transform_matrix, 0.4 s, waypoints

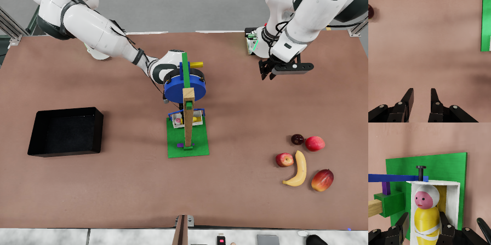R 492 13 59, 61 7 -79, -79 -8 -61, 50. L 395 362 316, -1 0 -100, 1 -100 0, 29. Camera 819 26 939, -33 -2 -94, 0 100 -2
right matrix: 0.109 -0.788 0.607 0.492 -0.994 -0.080 0.075 0.013 -0.010 -0.611 -0.791 0.059; gripper: 0.050
left matrix: 1.000 0.013 -0.008 0.395 0.014 -1.000 0.004 0.362 -0.008 -0.005 -1.000 0.316; gripper: 0.029

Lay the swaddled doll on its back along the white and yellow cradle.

right matrix: 0.108 -0.787 0.607 0.461 -0.994 -0.079 0.074 0.010 -0.010 -0.612 -0.791 0.101
left matrix: 1.000 0.014 -0.008 0.395 0.014 -1.000 0.004 0.363 -0.008 -0.004 -1.000 0.316
